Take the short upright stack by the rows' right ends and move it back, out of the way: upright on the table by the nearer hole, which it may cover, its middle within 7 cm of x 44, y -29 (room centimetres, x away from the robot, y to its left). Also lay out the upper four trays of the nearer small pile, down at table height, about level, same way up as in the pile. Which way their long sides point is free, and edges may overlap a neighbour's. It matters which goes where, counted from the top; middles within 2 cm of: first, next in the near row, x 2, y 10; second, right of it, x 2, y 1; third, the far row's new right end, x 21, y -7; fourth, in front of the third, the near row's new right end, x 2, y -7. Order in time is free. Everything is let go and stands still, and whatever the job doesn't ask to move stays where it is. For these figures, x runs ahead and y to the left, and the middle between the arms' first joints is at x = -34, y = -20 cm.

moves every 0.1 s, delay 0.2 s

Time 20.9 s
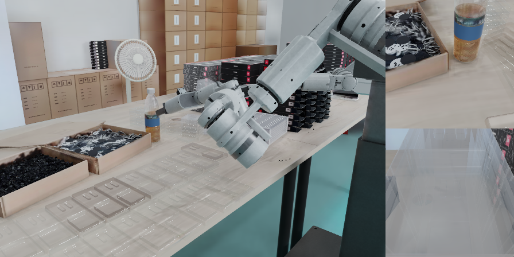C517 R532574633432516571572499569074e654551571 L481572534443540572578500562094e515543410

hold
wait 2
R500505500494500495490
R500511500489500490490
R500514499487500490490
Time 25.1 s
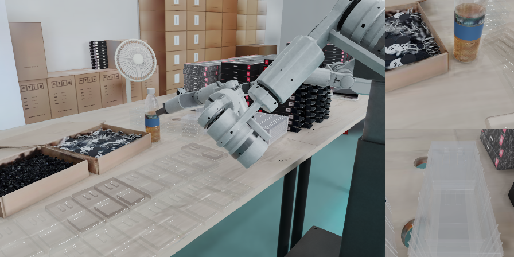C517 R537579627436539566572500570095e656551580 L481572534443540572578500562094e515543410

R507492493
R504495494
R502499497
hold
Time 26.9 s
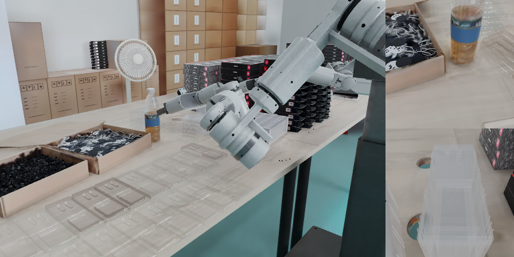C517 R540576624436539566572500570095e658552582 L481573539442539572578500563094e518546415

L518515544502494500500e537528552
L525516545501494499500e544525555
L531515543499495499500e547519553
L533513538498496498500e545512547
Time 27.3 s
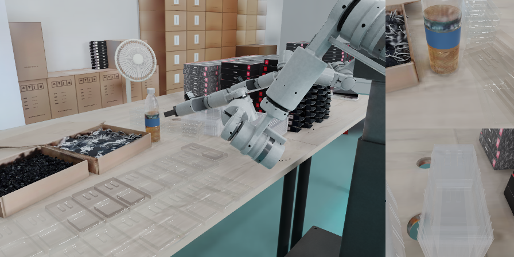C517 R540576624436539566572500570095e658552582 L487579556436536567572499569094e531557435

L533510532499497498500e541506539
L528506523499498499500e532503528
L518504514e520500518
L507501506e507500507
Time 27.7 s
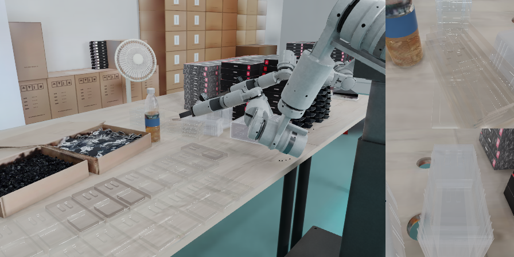C517 R540576624436539566572500570095e658552582 L499584571433539563568499573094e548562453

hold
hold
hold
hold
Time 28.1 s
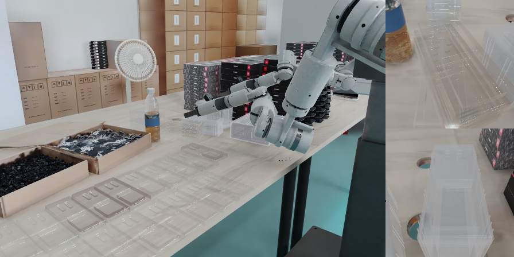C517 R540576624436539566572500570095e658552582 L503585574432539562568500574094e553563458

L505508504e509502504
L517525513e528505512
L523529515e531505513
L515515509e517502508
L503503502
hold
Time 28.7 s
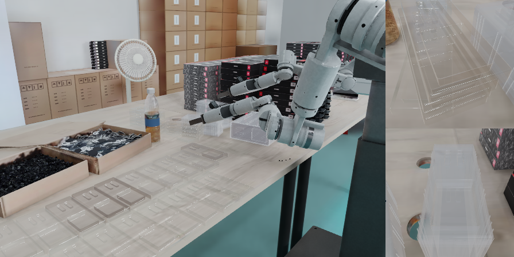C517 R540576624436539566572500570095e658552582 L508594577432540561567501574094e561564460

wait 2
L502506501
L504511502
L503508501
L501508500
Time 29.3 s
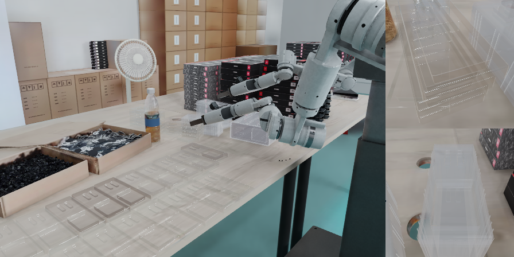C517 R540576624436539566572500570095e658552582 L508595578432540561567500574094e562564461

L500512500
L500514500
L500514500
L500514500
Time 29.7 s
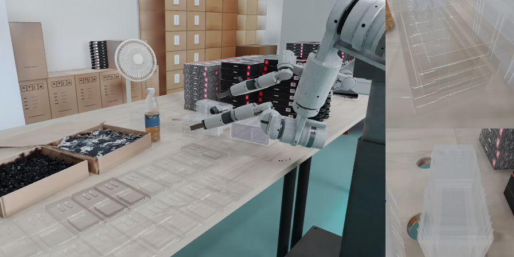C517 R540576624436539566572500570095e658552582 L509600578431540561567500575094e563565461

L500514500
L501512500
L498510501
L496510502
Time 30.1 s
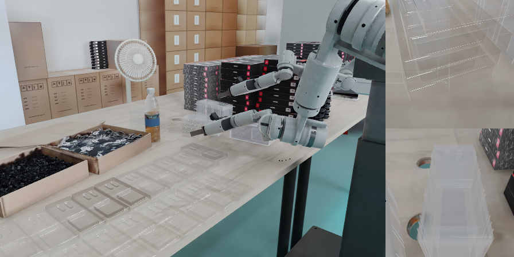C517 R540576624436539566572500570095e658552582 L509606578431540561566500575094e563564462

L491506503
L487501503
L486498504
L489499503
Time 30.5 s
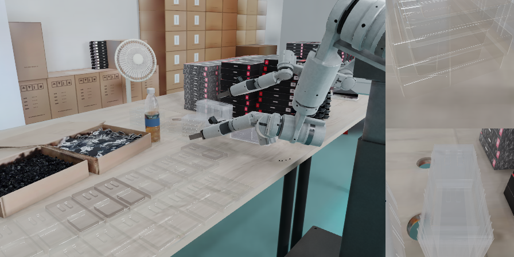C517 R540576624436539566572500570095e658552582 L507610579432540561567501574094e562563463

L492500496
L494500489
L494501486
L494501486
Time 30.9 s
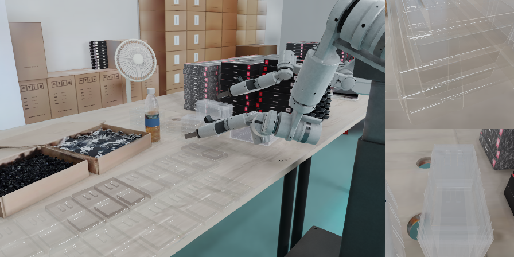C517 R540576624436539566572500570095e658552582 L503609579432539562567500574094e560562463

L495501486
L495501487
L494501487
L495501487
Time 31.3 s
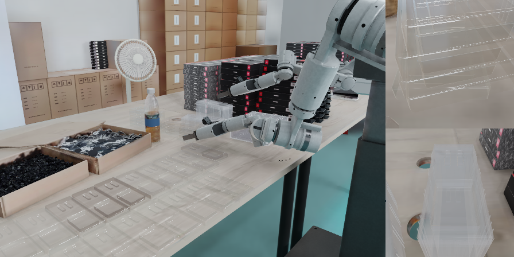C517 R540576624436539566572500570095e658552582 L501609574432539562568500574094e558566457

L495501486
L496501489
L501499499
L505496508
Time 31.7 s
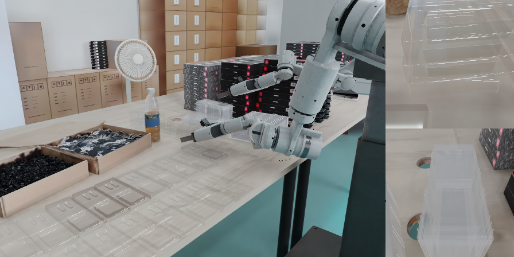C517 R540576624436539566572500570095e658552582 L499609568432539562567500574094e557568452

L507495511
L504496507
L499493504
L497489504501499500500
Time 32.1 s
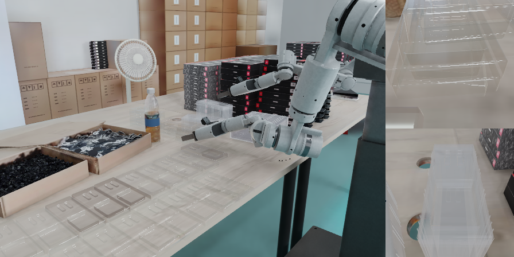C517 R540576624436539566572500570095e658552582 L500608570432539562567499574094e557567453

L496488504
L496487504501499501500
L495487504
L495487504501499502500
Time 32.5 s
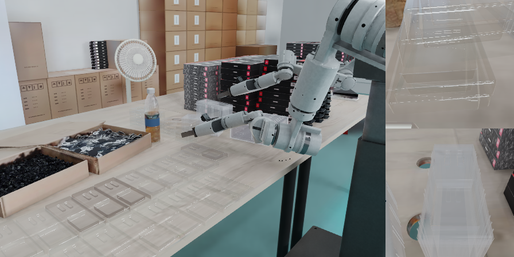C517 R540576624436539566572500570095e658552582 L499604572431539561567500575094e557566455

L496490503
L498489503
L498487503501499500500
L497487504
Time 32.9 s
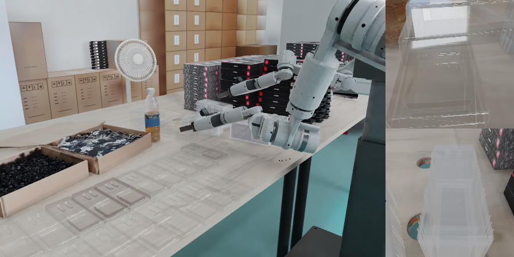C517 R540576624436539566572500570095e658552582 L498599574430537561566500575094e556565457

L497487504501499501500
L498490502
L499496501
hold
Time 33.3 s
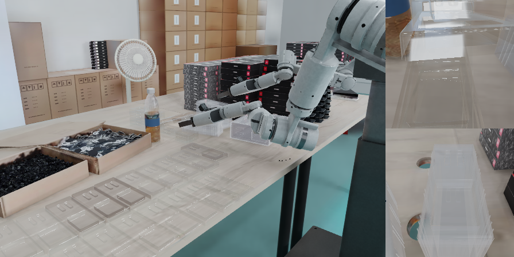C517 R540576624436539566572500570095e658552582 L497594575429536561565500576094e556564458

hold
hold
hold
L496501504499497499500
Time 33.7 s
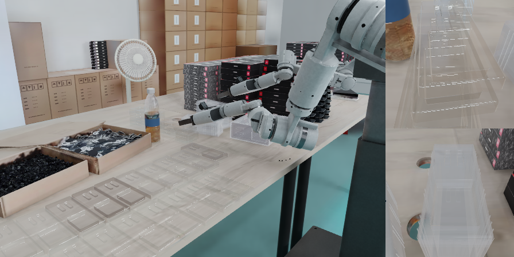C517 R540576624436539566572500570095e658552582 L497593575429535561565500576094e556563459

L493503509498494498500
L493501512499494498500
L492500512499494498500
L492500510498495498500
L495500508e495482516
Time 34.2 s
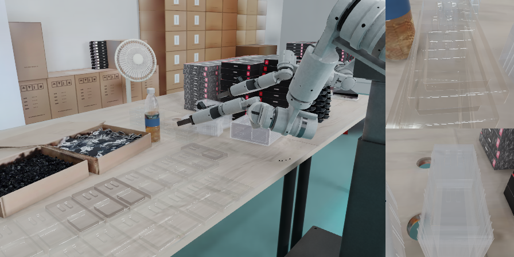C517 R540576624436539566572500570095e658552582 L494594579425539554559500581094e558558467

L497501506e493487508
L497505502
L499508501
L500509500
